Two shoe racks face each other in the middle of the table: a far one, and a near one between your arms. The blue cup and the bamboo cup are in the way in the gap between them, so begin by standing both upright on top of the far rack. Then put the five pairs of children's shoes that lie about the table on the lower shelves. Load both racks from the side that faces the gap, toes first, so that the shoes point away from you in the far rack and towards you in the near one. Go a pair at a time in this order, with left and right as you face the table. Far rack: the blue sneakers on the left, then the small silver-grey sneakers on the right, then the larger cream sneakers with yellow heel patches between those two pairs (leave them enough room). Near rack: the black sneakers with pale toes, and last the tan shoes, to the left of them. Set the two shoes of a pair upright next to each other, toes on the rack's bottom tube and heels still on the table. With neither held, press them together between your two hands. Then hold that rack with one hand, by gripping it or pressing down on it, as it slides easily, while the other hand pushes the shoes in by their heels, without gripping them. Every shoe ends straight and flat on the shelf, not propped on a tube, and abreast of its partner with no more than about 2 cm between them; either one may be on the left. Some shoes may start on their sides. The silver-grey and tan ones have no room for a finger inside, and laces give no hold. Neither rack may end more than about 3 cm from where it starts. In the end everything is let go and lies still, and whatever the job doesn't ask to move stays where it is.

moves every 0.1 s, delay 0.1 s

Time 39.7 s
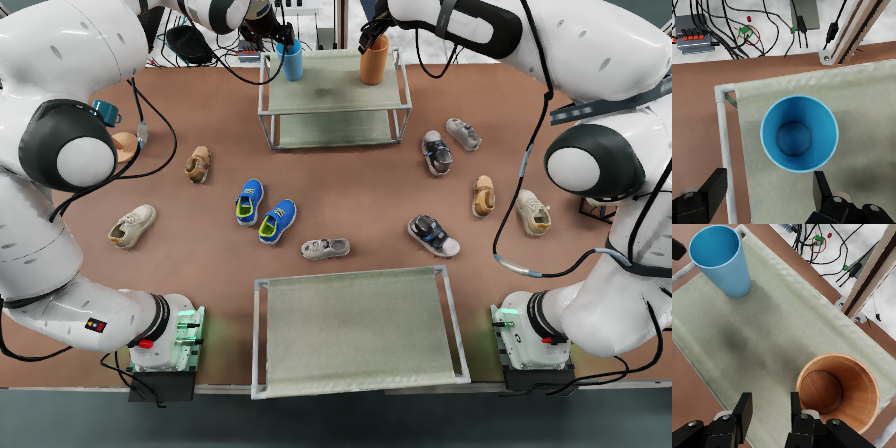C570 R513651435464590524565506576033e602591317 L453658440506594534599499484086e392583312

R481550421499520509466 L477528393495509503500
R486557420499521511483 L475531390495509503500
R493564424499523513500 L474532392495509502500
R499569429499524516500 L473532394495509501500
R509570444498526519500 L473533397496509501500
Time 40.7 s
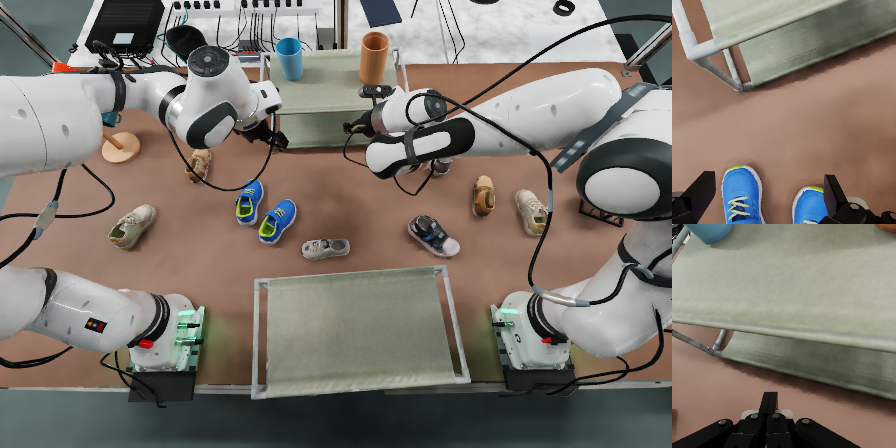C570 R506697405448573545585542531000e603587313 L447685373505598520594502465089e382564275

R503528510498512513500 L477535406497508500500
R491519502499508510500 L477535408498508500500
R486506497500504507500 L478535413498508500500
R486498494501501505500 L479535418498508499500
R490493493501500503500 L480532432498508499500
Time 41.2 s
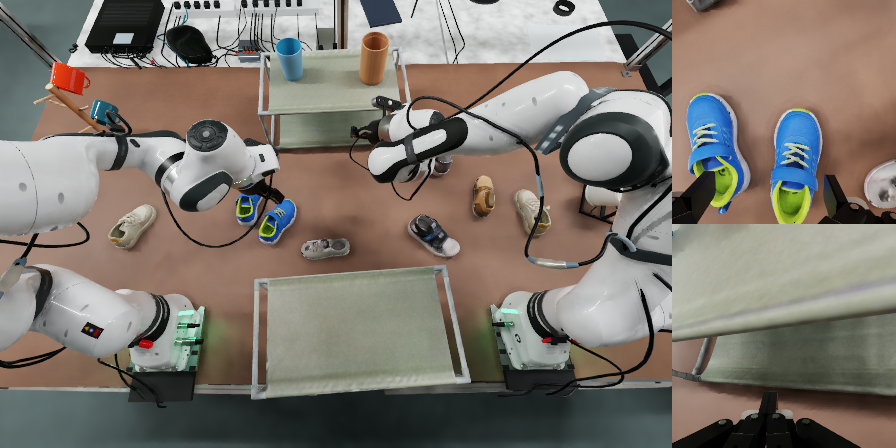C570 R508707410446569548584551520000e606596324 L444700341505599514590501456089e380563264

R493492492 L481529444499507499500
R495494492 L484522463500505499500
R495495491 L486516477500503499500
R497496491 L489508487
R499498492 L491504492
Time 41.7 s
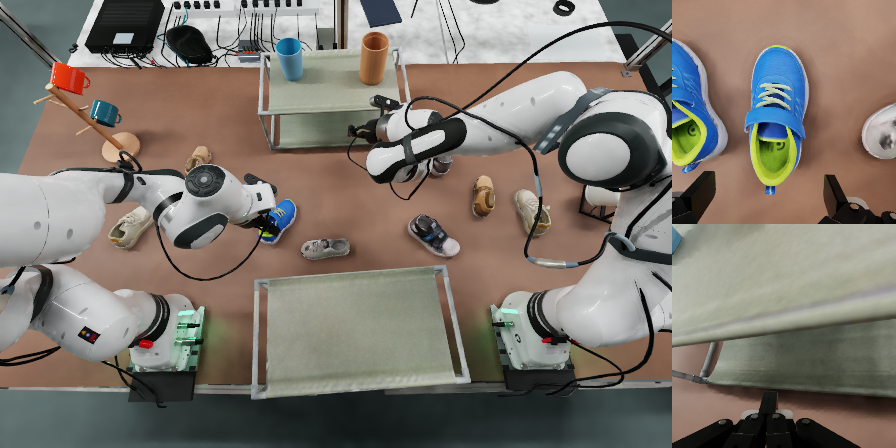C570 R506705409445567549582553520000e606597324 L441709327505599512587501451089e379563261

R502500493 L493502494
R503501495 L493502495
R503500497 L493502495
R502499499 L493501495
R502498500 L495500497
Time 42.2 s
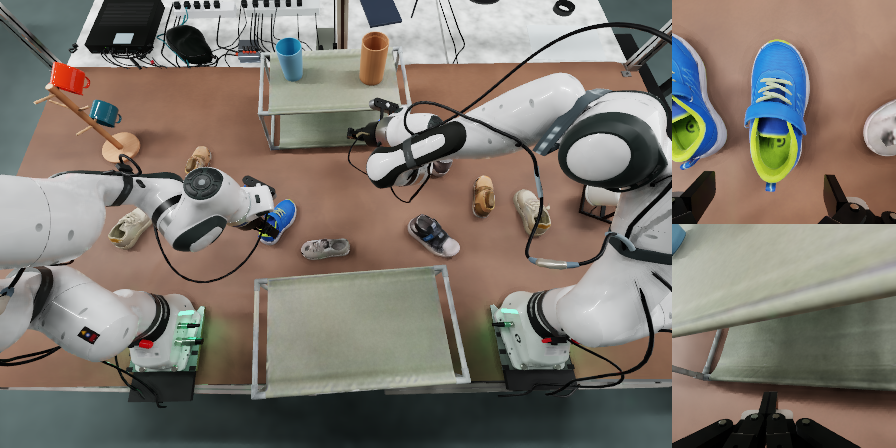C570 R506705408445567549582553521000e606597324 L440710326506599512587500451089e379563261

R502497500 L496498499
R502497500 L497496501
R502498500 L498496501
R502498500 L498496501
L499497500
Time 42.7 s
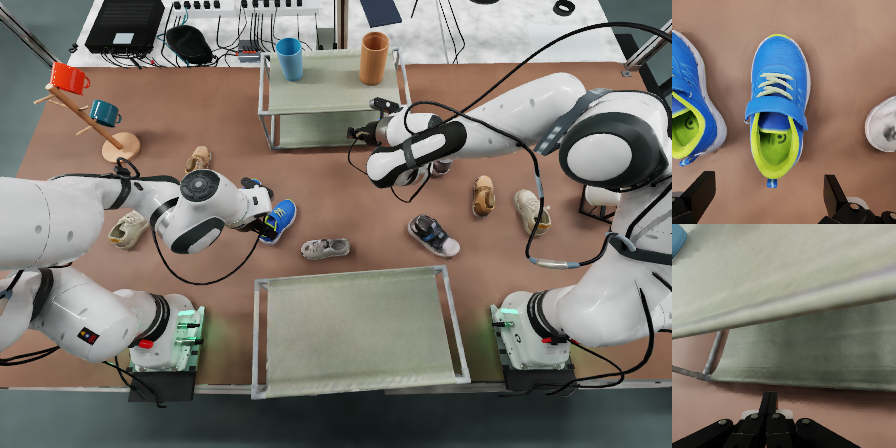C570 R506705408445567549582553521000e606596324 L440710326507599512587500450089e379562260

L499498500
hold
hold
hold
hold
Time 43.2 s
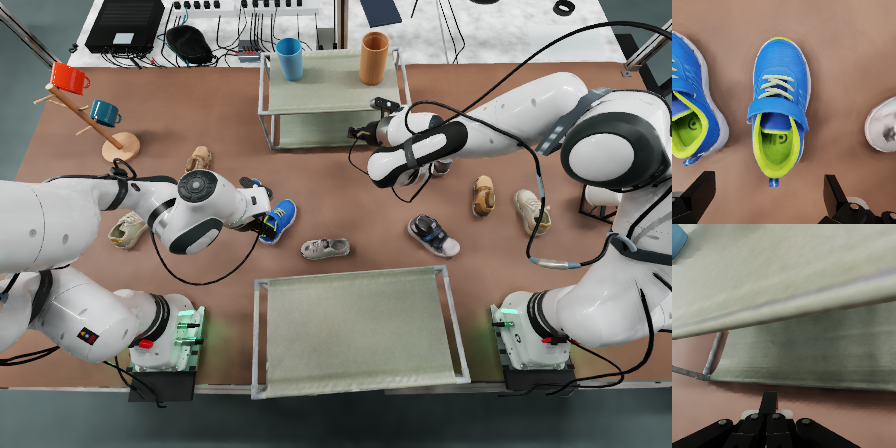C570 R506704408445567549583552521000e606596324 L439710326507599512587500450089e378562259

hold
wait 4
L502505501
L502510502
L504523503
L505536504
